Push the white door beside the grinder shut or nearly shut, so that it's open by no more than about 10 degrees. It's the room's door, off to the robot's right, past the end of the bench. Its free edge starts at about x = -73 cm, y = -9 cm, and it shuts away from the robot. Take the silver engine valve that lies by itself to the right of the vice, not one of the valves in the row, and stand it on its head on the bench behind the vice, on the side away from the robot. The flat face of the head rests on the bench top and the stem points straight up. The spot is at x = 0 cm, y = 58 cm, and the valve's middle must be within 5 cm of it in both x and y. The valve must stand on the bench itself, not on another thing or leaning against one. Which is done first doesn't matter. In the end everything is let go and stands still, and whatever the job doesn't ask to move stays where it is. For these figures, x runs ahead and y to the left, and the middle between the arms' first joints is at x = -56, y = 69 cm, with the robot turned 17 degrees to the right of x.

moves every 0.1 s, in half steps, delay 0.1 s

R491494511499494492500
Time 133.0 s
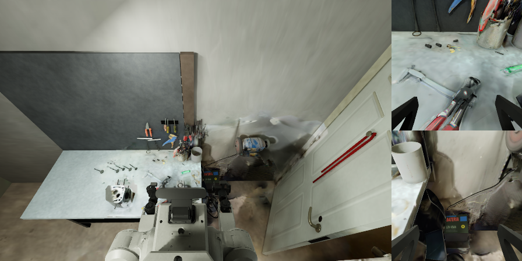C549 R545798386497536593600500503089e544788228 L426800383502537593600498499089e431787224

R473490523498486484500
R473486527497476472500
R478488522499474470500
R480492522497466453500
R469494523495454437500
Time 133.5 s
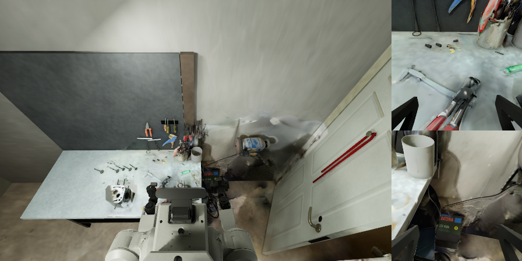C549 R542796390492539592597480517090e556788234 L426800383502537593600498499089e431787224

R461494526494442423500e703464598
R456492531496430409500e727444629
R454494531495420395500e748420662
R450500531497408383500e757394691
R450504531496398369500e756372721
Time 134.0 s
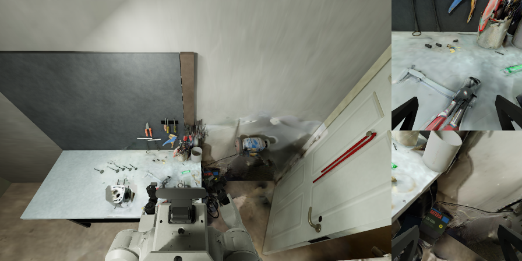C549 R534794394482545588577451541090e581785246 L426800383502537593600498499089e431787224

R453510529497390357500e745352742
R459514528500380347500e726340758
R471520525500382347500e696342749
R489524523502390353500e667350727
R498530520504390354500e636358714
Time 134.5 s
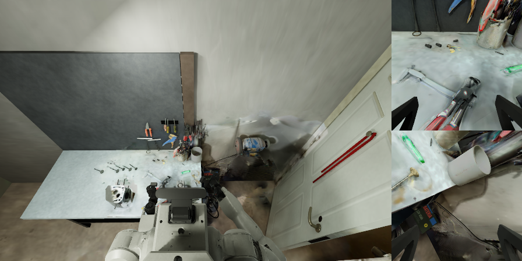C549 R521792397469553579535429561090e601777267 L426800383502537593600498499089e431787224

R510532517503398362500e612370693
R512536517503394362500e589380685
R522534518504406374500e571394663
R520536518504402372500e549406660
R526532519502414386500e537420639
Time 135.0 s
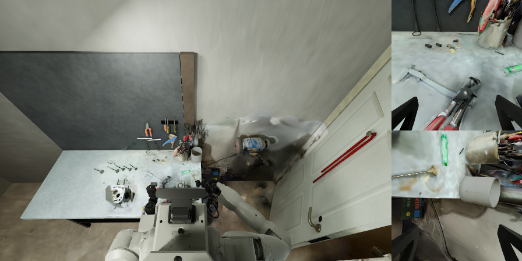C549 R514794397463562569486423562090e611768284 L426800383502537593600498499089e431787224

R518534520502406386500e519430641
R522526520501420401500e511442620
R510528521499408399500e495452622
R498528522496400403500e478460628
R496522522496418421500e476468606
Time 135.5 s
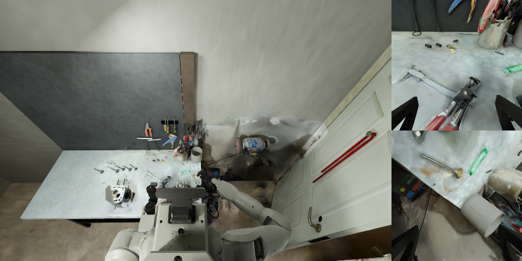C549 R511799397469579553428444541090e613760302 L426800383502537593600498499089e431787224

R486522521494410423500e462474613
R470526519488400426500e447478619
R458530516481394432500e436474626
R456534515480402442500e435470620
R454534513479412451500e435464616
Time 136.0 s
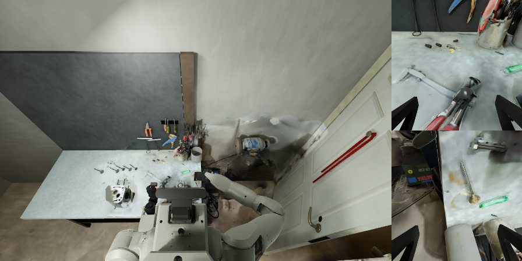C549 R508805398481592534402481498090e608756318 L426800383502537593600498499089e431787224

R456532513485438468500e447466595
R462530514492462481500e460470572
R477514512497484492500e475482542
R493498509
R498498504
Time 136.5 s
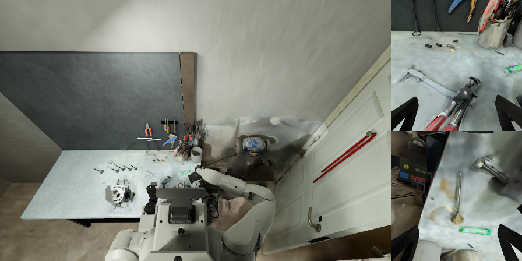C549 R499813399491598520408499461090e599751335 L426800383502537593600498499089e431787224

R506506499
R504506496
R502504496
hold
hold
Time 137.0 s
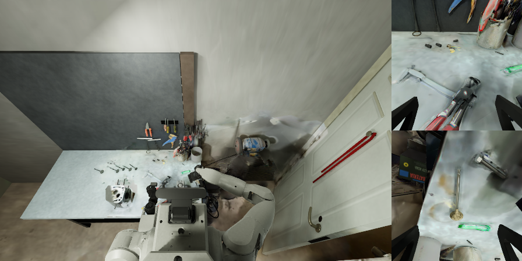C549 R499811400490597521408499461090e598751336 L426800383502537593600498499089e431787224

hold
R500520504500502500483
R497538510500504500483
R495564510500508498463e485500512
R492580503498510500472e480502514
R488564503500504502478
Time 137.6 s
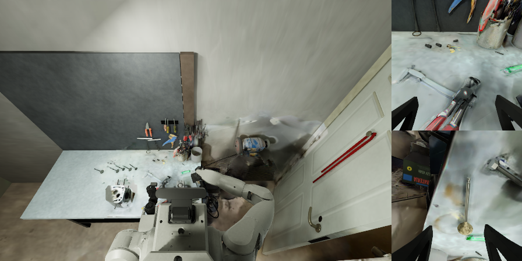C549 R501822400493598519407500464050e598751336 L426800383502537593600498499089e431787224

R494540519504502500495
R495530511
R495528506e492488517
R492518501e496480520
R494512501
